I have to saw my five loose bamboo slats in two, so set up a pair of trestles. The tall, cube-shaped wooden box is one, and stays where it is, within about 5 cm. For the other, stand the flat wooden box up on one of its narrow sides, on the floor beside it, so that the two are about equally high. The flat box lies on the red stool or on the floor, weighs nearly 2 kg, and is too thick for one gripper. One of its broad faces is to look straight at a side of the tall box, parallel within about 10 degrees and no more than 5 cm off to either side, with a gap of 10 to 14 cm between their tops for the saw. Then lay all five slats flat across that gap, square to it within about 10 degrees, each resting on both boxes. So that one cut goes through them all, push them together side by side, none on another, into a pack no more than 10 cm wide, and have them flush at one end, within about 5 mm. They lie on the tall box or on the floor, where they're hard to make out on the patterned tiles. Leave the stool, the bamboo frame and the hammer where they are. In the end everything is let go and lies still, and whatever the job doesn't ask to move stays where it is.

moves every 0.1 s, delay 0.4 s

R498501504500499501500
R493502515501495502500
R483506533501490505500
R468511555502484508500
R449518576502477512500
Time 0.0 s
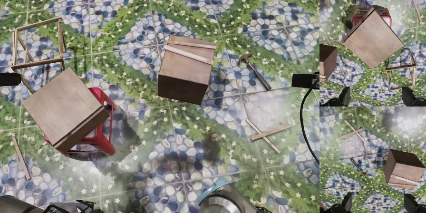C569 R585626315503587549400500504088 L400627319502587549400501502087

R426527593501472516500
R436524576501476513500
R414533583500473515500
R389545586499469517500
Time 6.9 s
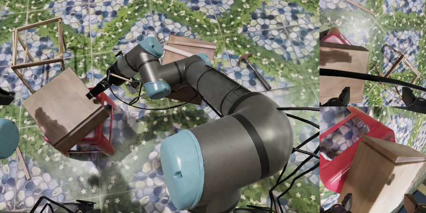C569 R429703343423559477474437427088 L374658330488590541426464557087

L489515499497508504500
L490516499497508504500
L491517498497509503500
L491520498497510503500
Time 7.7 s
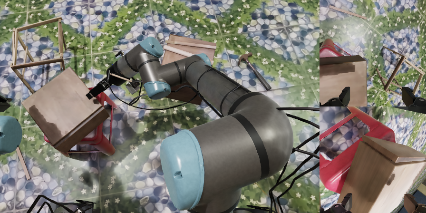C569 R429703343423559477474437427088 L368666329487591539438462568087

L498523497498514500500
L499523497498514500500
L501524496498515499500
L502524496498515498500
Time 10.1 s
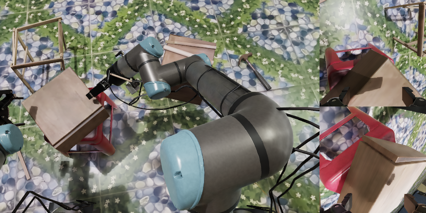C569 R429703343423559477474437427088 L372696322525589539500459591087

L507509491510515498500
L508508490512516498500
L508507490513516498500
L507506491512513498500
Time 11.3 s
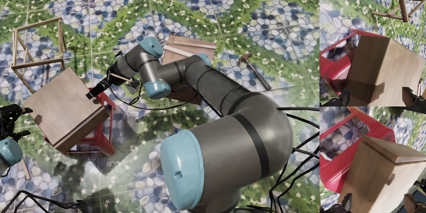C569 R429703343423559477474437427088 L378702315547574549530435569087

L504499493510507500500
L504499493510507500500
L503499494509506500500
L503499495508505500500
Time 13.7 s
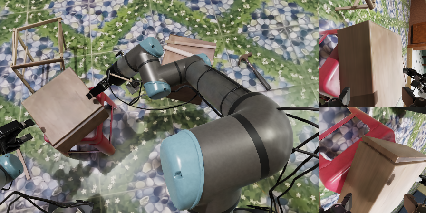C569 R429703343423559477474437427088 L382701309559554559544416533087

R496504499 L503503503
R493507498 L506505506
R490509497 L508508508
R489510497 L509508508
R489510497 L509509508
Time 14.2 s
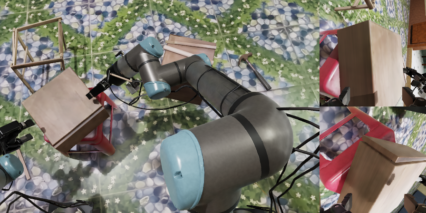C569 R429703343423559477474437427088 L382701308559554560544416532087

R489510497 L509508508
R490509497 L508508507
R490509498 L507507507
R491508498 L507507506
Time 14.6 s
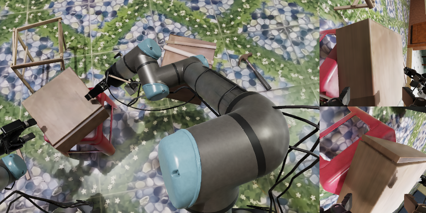C569 R427705342423559477474437427088 L383703310559554560544416532087

R492508498 L506506506
R494506499 L505505504
R494505499 L504504504
R494505499 L504504504
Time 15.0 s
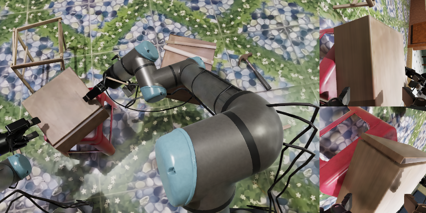C569 R425707341423559477474437427088 L385705312559554560544416532087

R494505499 L504504504
R495505499 L504504504
R495504499 L504504504
R496504499 L503503504
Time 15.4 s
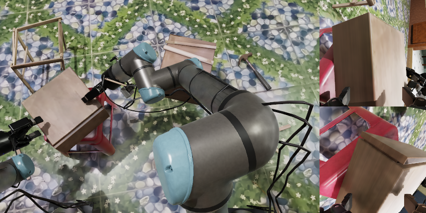C569 R423708341423559477474437427088 L387706313559554560544416532087

R496504499 L503503503
R496503499 L503503503
R496503499 L503502503
R496503498 L503502503
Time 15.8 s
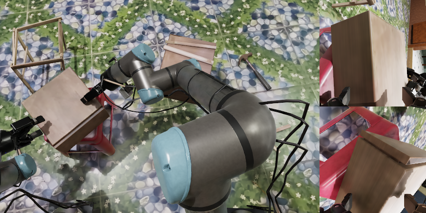C569 R422709341423559477474437427088 L387707314559554560544416532087

R496502498 L503502503
R496502498 L503501502
R497502498 L502501502
R497501498 L502500502
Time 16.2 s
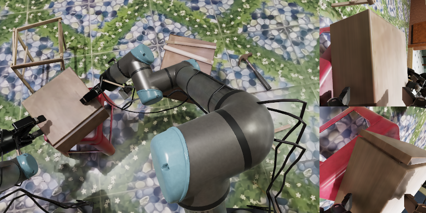C569 R421710341423559477474437427088 L388707314559554560544416532087

R497501498 L502500502
R498501498 L502500502
R498501498 L502500502
R498501498
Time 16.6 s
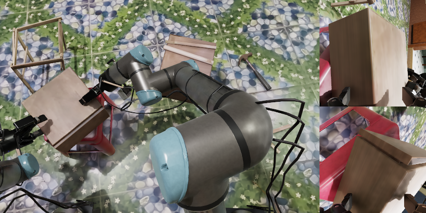C569 R420710340423559477474437427088 L389707315559554560544416532087

R498501498
R499502498
R499502498
R500502499
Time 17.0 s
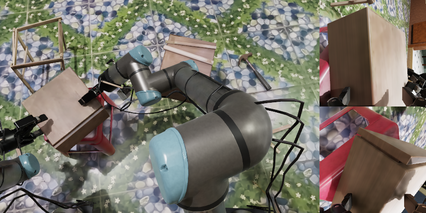C569 R420710340423559477474437427088 L389707315559554560544416532087

hold
hold
hold
hold
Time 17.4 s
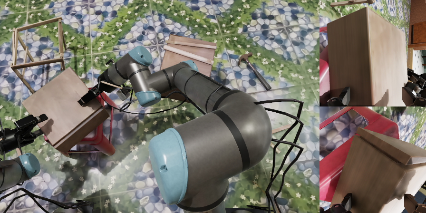C569 R419710339423559477474437427088 L389707316559554560544416532087

R500500499
hold
R499500499 L501500501
hold
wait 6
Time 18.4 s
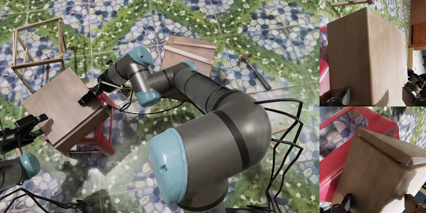C569 R419710339423559477474437427088 L389707316559554560544416532088

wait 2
R499500498
R498500498
R498499497 L501499500
R498498497 L501498500
R498496497 L502497501500501499500
R497494497 L502495501
R497491497 L502491501
R498487497 L501488501
R497483497 L501483502
R497479498 L501481502
R497481498 L501483502
R497485498 L501487502
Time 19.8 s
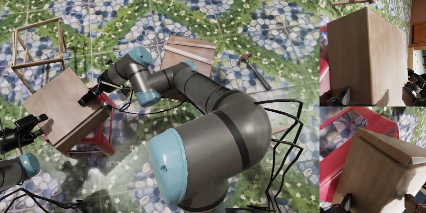C569 R419710339423560477473437427088 L390707316559555559544417533088

R497488498 L501491501
R497491498 L501493501
R496492498 L501495502
R496493498 L501495502
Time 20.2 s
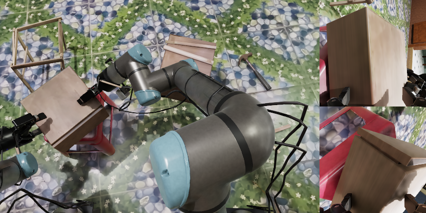C569 R419708339423560477473437427088 L390704316560555559544416533088

R496493498 L501496502
R496493498 L501496502
R501491498 L505494503501502500500
R505489499500501501500 L508491505501503500500
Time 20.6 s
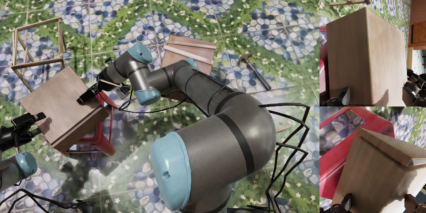C569 R419707339423560477473437427088 L390703315560555559544416533088

R511487499500503501500 L513490507501505500500
R516487500500504501500 L516489509501506500500
R517487500500505501500 L517489510502506500500
R519487500500506502500 L518489511502507500500
R519487500500506502500 L519489511502507500500
R520487500500506502500 L519489512501508500500
R518488500500506501500 L518490511501507499500
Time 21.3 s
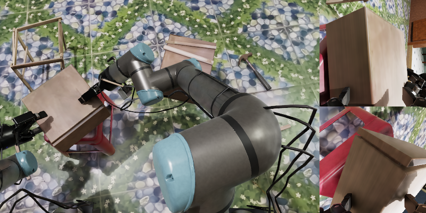C569 R422705340423560479471437428088 L392702317561555557545417532088

R518488500501506501500 L517490511501508499500
R517489499501506501500 L517491510501507499500
R516489499501506501500 L517491510501508499500
R515490499501506501500 L516491510501507500500
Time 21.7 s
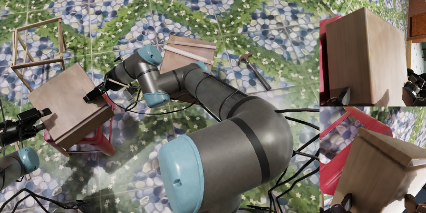C569 R427704340422560483468437430088 L396700319564555554547417529088

R514490499500505501500 L515492509501507500500
R513490499500505501500 L514492508501506500500
R510491499500504501500 L512493507501505499500
R509492498500503501500 L511493506502505499500
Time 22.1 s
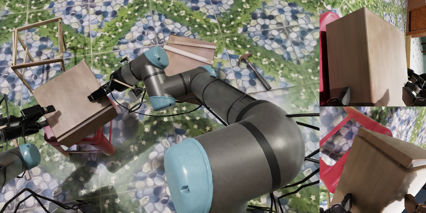C569 R432702340421560487464437431088 L399699321567555550548417527088

R508492498501503501500 L510493506502505499500
R507493498501503501500 L510494506501505499500
R507493498501503501500 L509494506501505499500
R506493498501503501500 L509495505501504499500
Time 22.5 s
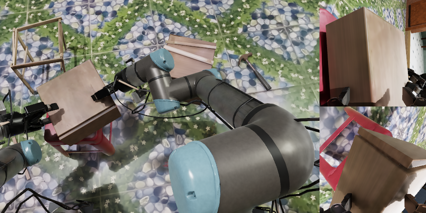C569 R436701340420560491460437433088 L402698323569555547549417525088

R505493498500503502500 L509494505501504499500
R505493498 L508495505501504499500
R504493498500502501500 L508495504501503499500
R503493498 L507495504501503499500
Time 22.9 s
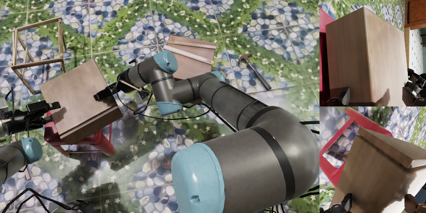C569 R438701340420560493458437434088 L404698324571555545550417523088

R503493498501501501500 L507495504501503500500
R502493498 L506495504501503500500
R502494498501501501500 L506495503
R501494498 L506495503
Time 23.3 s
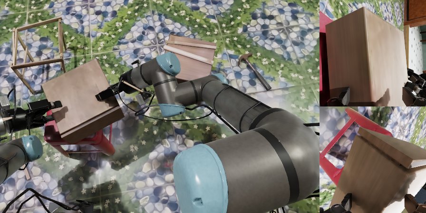C569 R440701340420560495457437436088 L405697324572555543551416522088

R501494498500501502500 L505495503501502499500
R501494498500501502500 L505495503
R502494498500501501500 L505495504501503499500
R502493498501501501500 L506495503501503499500
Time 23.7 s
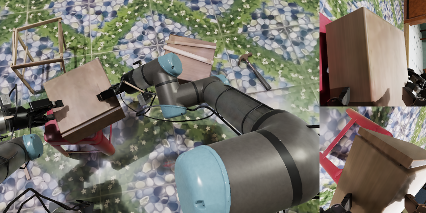C569 R441700340420560497456437436088 L406697325572555542551417521088

R502493498 L506495503501503499500
R502493498501501501500 L506495503
R501493499 L506495503
R500494499 L505495503
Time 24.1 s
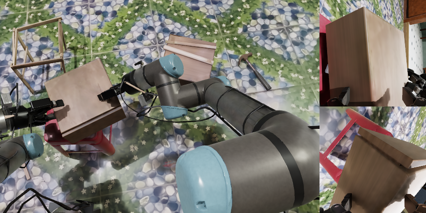C569 R442700340420560498455437437088 L407697325573555541551417520088

R499494499 L504495502
R498494499 L503496502
R498495498 L503496502
R498495498 L503496502
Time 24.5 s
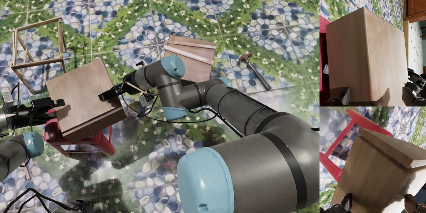C569 R443700340420560499454437437088 L408697326574555540552417519088

R498495498 L502496502
R498494498 L502496502
R497494498 L502496502
R503494498500502501500 L507495504501504499500
R509493497500505501500 L511494506501506499500
R515492497500507501500 L516494508501508499500
R519492497501509501500 L519493509501510499500
R519492497501508501500 L519493510501510499500
R520492496501509501500 L520494510501510499500
R520493496501509501500 L521494510501510499500
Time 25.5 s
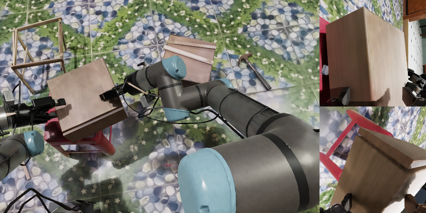C569 R445700340420560500453437438088 L409697326574555538552416518088

R521493496501510501500 L522495510501511499500
R522493495501510501500 L522495511501511500500
R519494496501509501500 L520495509501510499500
R519494496501508501500 L520495509501510499500
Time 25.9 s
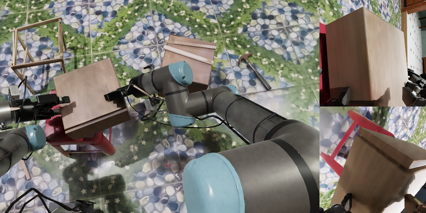C569 R450699339420560507448437442088 L413696328577554533553416514088

R518495496501508501500 L520496508501509499500
R518495496501508501500 L520496508501509499500
R517495496501508501500 L519497508501509499500
R515495496501507501500 L518497507501508499500
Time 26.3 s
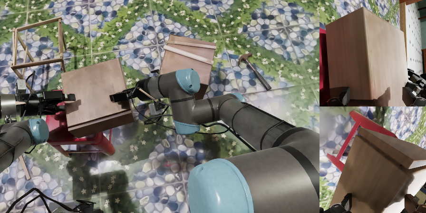C569 R455699338421560514443437447088 L418696331580555526554416510088

R514495496501506501500 L516497507500508499500
R511495497501505501500 L514497506500506499500
R510496497501505501500 L513497505500506499500
R509496497501504501500 L512497505501505499500
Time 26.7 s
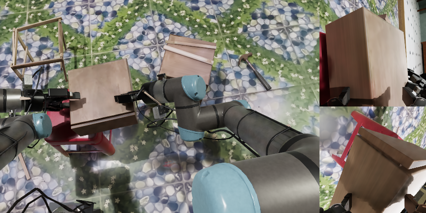C569 R460699337422560519440437451088 L422696332581554520555416505088

R508496497501504501500 L512498504501505499500
R508496498501503501500 L511498504501505499500
R507496498501503501500 L510498504501504499500
R506496498501503501500 L510498503500504499500
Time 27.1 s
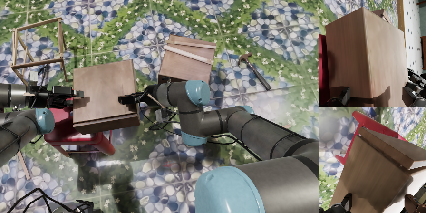C569 R463699337423560523437437454088 L425696333582554516555416503088

R505496498 L509497503500504499500
R505496498501502501500 L508497503500503499500
R504496499501502500500 L508497503500503499500
R503496499 L507497503
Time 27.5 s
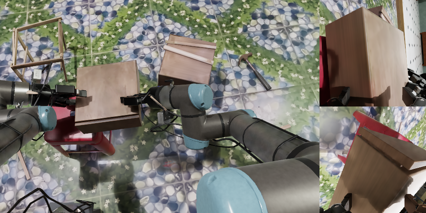C569 R465699336424559526436437456088 L427696334583554513555416501088

R503496499501502500500 L507497503501503499500
R503496499 L507497502
R503497499 L507497502
R503496499501501501500 L507497502
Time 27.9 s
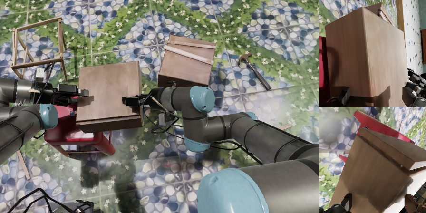C569 R467699336424559528435437458088 L428696335583554511555416500088

R503496499 L507497502501502499500
R503496499501502501500 L506497502
R503496499 L506497503501503499500
R502496499 L506497503
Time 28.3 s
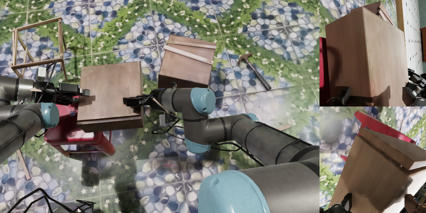C569 R468699335425560529434437459088 L429697335583554510555416499088

R502496499 L506497502
R502496500 L505497502
R501496500 L505497502
R500496500 L504497501
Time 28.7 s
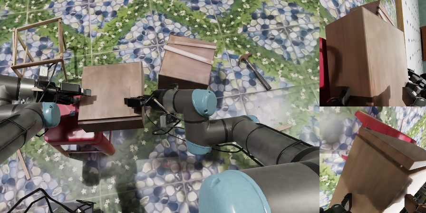C569 R469699335425560530434437460088 L430697335583554509555416498088

R499495500 L503497501
R499495500 L503496501
R499495500 L502496501
R499495500 L502496501
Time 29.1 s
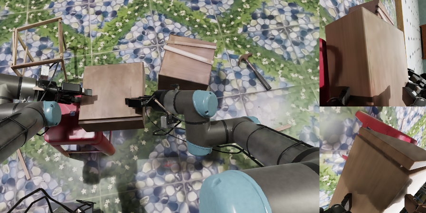C569 R470700335426560531433437460088 L431697336584554508555416497088

R499495500 L502496501
R499495500 L502496501
R504497498501503501500 L508498503500503499500
R509499497501505501500 L513500504500506499500
R514500495501507501500 L519501505500508499500
R517501495501508501500 L522502506500509499500
R517501495501508500500 L522502506500509499500
R518501495501508500500 L523503506500509499500
R518502494501508500500 L523504505500508499500
R519503494501508501500 L524505505501508499500
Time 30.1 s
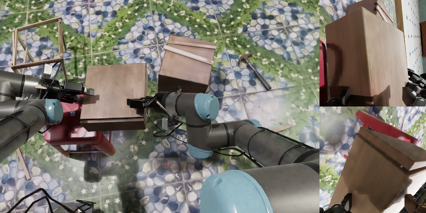C569 R472700334427559533432437463088 L433697336584554504555416495088

R519504494501508501500 L524505505501509499500
R518504494501507501500 L523505505501508499500
R518505495499507501500 L523505505498508500500
R517506495496507501500 L523506505496508500500
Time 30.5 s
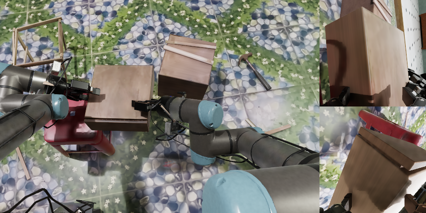C569 R476702333430560539429437468088 L438699338584554498554416491088

R518506496494506501500 L523507505493507501500
R518506496493506502500 L524507505492507501500
R516505497493505502500 L521506505492506500500
R516505498492505502500 L521507504491505501500
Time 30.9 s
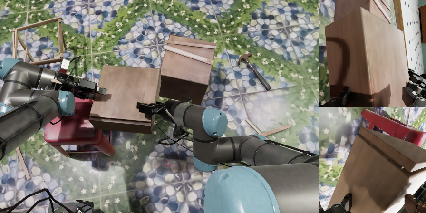C569 R481703331432559543427437473088 L443701339584554493553416488088

R516506498491504503500 L521508504490504501500
R517507499489503503500 L522509504489504502500
R517507499488502503500 L522510503488503502500
R518508500487501503500 L522511503487502502500
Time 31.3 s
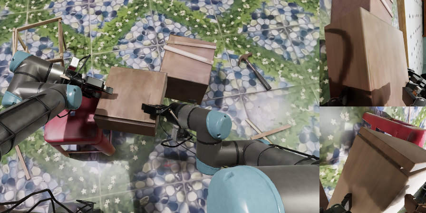C569 R486706330434562543427435481088 L448703340582555485554416490088

R518508501487500503500 L522511503486501502500
R518508502487500504500 L522512503485501502500
R516506502488500504500 L519510502487500502500
R516507503487500504500 L519510502486500502500
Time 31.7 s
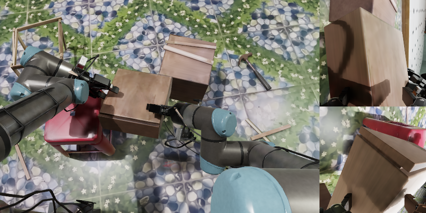C569 R490708329434564539427432490088 L453706340581554477555417496088

R516507503487500504500 L519511502486500503500
R516508503486500504500 L519512502485500503500
R514506503488500504500 L517510502487500502500
R514507503488500504500 L517511502486500502500
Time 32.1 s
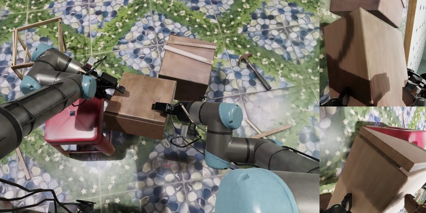C569 R494711329433567532429430498088 L458709341579553470557418505088

R514508503487500504500 L517512502486500502500
R514509504486500504500 L517513502485500503500
R512508503488500503500 L515511502487500502500
R512509504487500504500 L515511502486500503500
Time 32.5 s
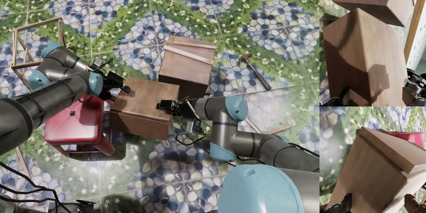C569 R498714329431568524431428507088 L462712341578552464559421515088

R512509504487500504500 L515512503486500503500
R513511504486500504500 L516514503485500503500
R511508504488500504500 L514511502487500502500
R511509503488500504500 L514512502487500502500
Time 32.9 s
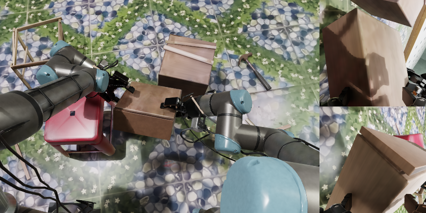C569 R501717329429569516433427515088 L465716341576549458561425524088

R512510503487500504500 L514513502486500502500
R512512504486500504500 L515515502485500503500
R511510504488500503500 L513512502487500502500
R511511504488500503500 L514513502487500503500
